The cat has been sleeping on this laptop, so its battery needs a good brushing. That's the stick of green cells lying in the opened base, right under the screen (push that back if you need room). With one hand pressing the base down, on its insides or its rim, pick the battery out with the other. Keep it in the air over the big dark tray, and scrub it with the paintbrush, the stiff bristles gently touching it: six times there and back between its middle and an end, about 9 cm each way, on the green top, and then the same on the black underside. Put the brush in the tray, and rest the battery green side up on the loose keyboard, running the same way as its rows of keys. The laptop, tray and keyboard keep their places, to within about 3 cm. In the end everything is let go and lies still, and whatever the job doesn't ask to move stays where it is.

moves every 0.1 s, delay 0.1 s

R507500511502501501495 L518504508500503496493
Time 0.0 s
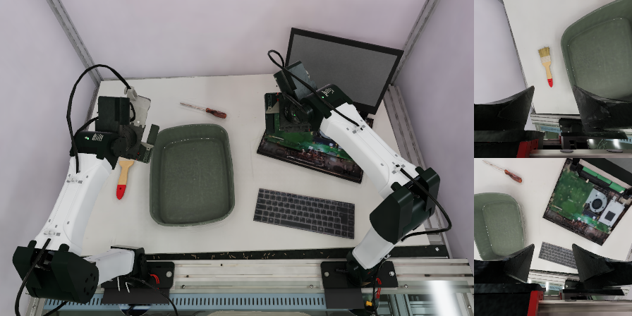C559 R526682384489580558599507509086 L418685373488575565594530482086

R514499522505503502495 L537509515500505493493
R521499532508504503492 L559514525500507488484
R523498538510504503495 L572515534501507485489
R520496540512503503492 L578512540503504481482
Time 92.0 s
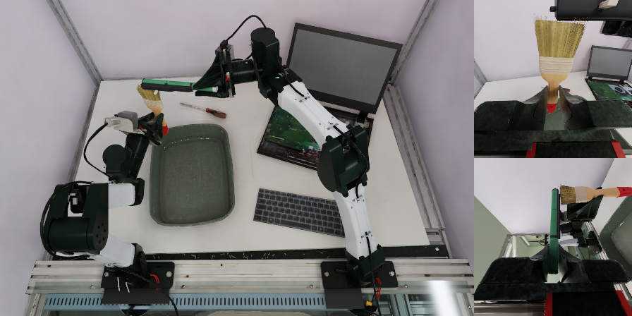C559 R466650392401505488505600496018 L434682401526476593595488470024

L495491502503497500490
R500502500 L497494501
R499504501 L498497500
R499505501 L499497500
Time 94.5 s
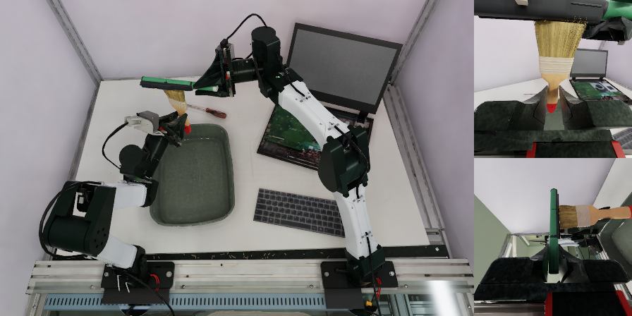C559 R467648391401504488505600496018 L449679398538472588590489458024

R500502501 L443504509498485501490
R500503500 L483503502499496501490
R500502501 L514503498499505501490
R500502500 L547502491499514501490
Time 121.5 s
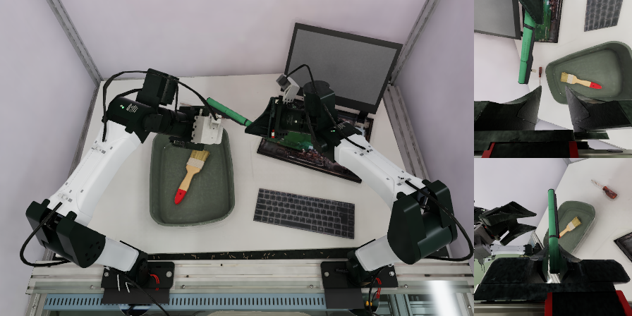C559 R500673378412527540546573551018 L473669377564570530475557422054

L537483515518529499511
L532486514514524498506
L523484509511516497505
L516483503508511496500
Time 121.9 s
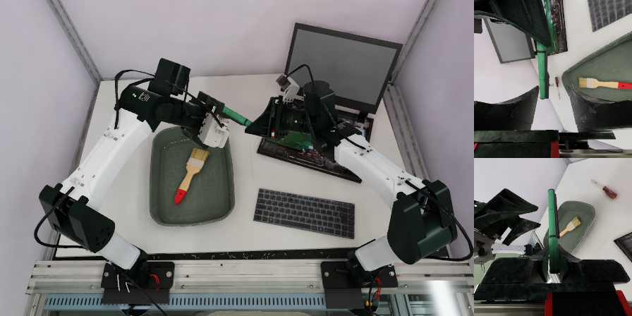C559 R500673378412527540546573551018 L481669382568569524459564435065

L510484498505507496500
L508485497503506497500
L506486496502505497500
L506487496502504497500
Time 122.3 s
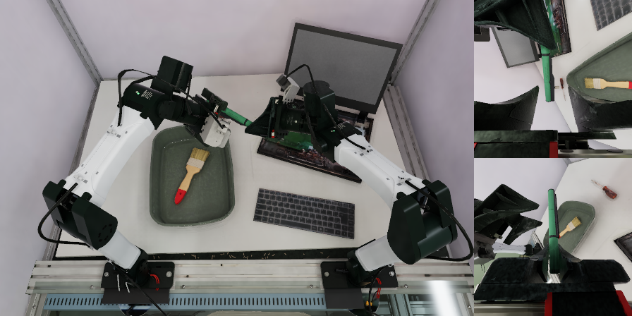C559 R500673378412527540546573551018 L483667383570567524456567440065

L505492495500503497500
L503497495
L501498497
L499499498
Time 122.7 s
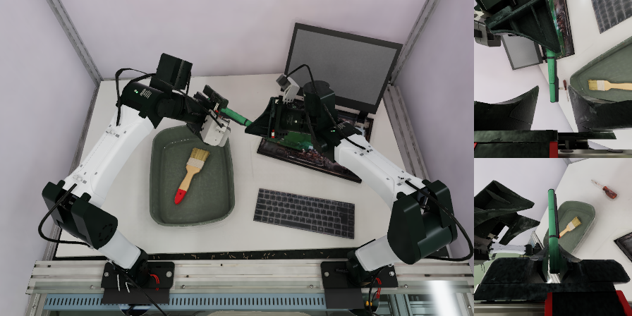C559 R500673378412527540546573551018 L485665382573565522456569442065

L499500498
L498501499
hold
hold
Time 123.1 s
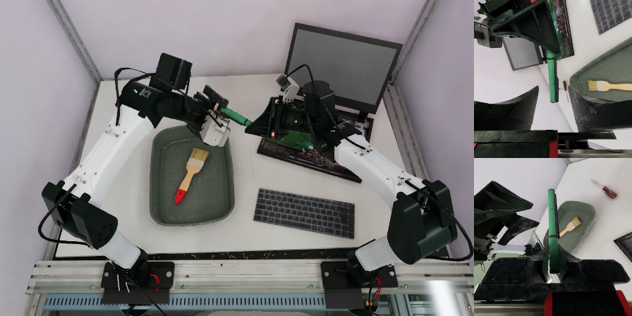C559 R500673378412527540546573551018 L485665382573565522456569442065

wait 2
L507505503
L514511505501500499500
L520516508502499498500
L523522512502498498500
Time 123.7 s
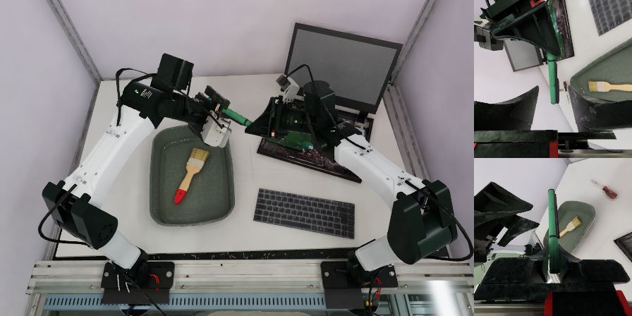C559 R500673378412527540546573551018 L488665381574564521456570444065

L522525515501496497500
L521523518502495497500
L514519517501494498500
L508514515501494499500
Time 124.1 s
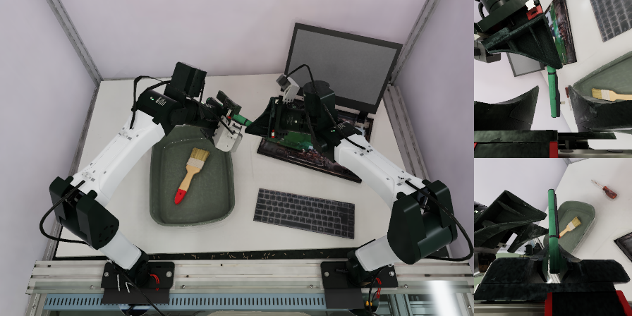C559 R500673378412527540546573551018 L494670382576562520457571445065

L502509513501495500500
L500508510500495501500
L499510509500496501500
L499510508499496501500
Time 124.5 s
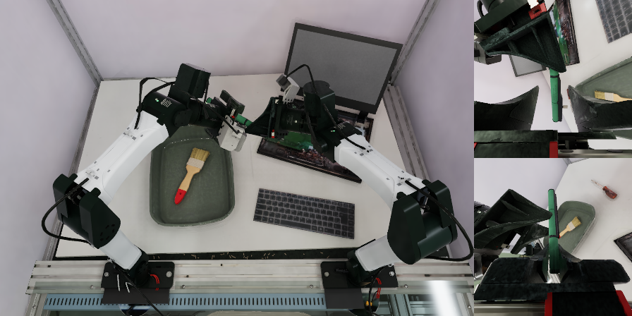C559 R500673378412527540546573551018 L495670384577560522459573445065

L499510507499496501500
L499508504499497501500
L499504502
hold
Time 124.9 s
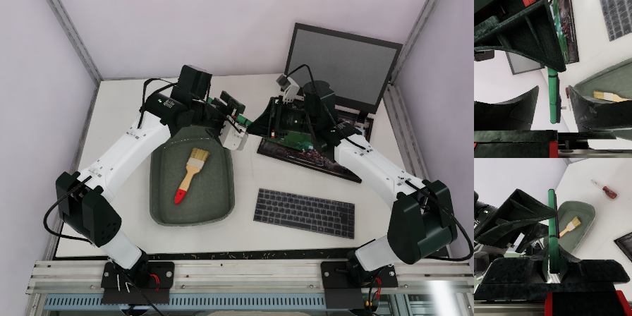C559 R500673378412527540546573551018 L495673386575562524460572443065

hold
hold
hold
L500499499500501500460
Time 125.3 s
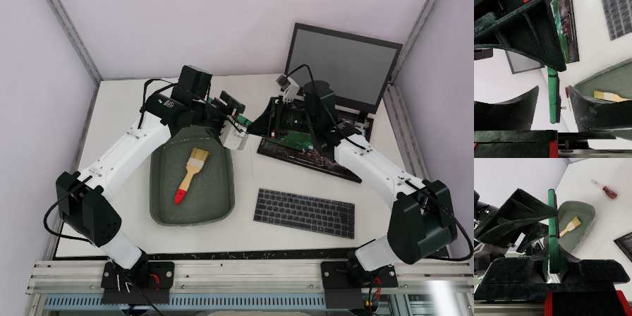C559 R500673378412527540546573551018 L495673386575561525460572443065

L500499499500501500460
L500499499500501500460
L500499499500501500473
L500499499500501500478
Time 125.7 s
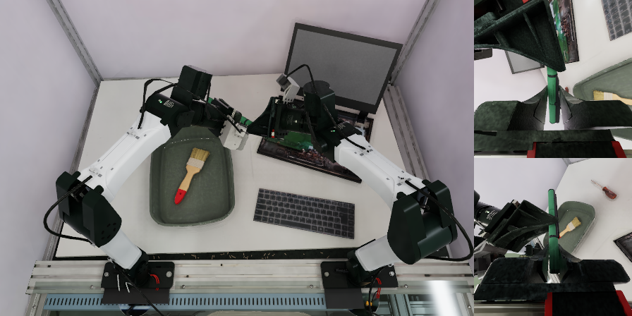C559 R500673378413527540546573551018 L495673386575562525460572443023

L500499499500501500479
L501499499500501500479
L501499499500501500479
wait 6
R500501500499500500540
R500501500499499500540
R500501500499499500540
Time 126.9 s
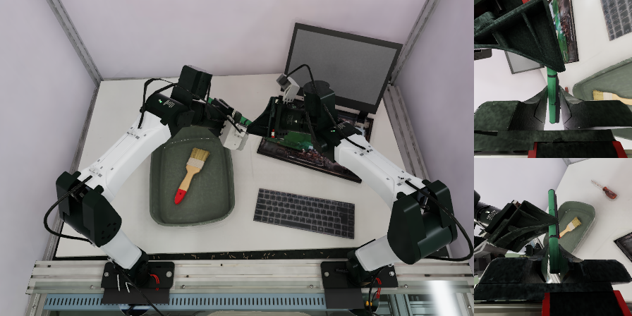C559 R499672378412526540546573552054 L494674385574563523459570441023

R500502499499500499518 L502494502503500498490
R500502500499500499514 L502490503504500498490
R501503500499500499508 L502490503504500497490
R501503501 L502490503504500498490
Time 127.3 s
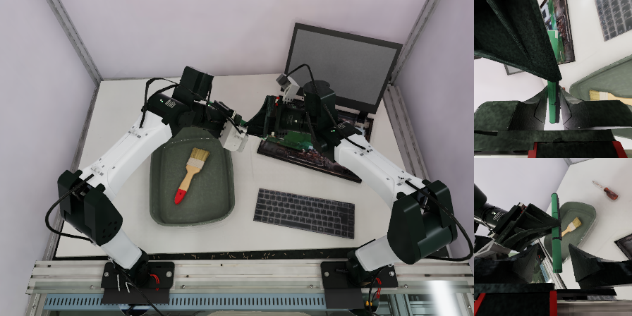C559 R499672378412526540545573552071 L494675385573564522458569440023

R501504500 L502490503504500498490
R501504500 L501491502503500498490
R501504500 L500493501503500498490
R501504500 L500494500
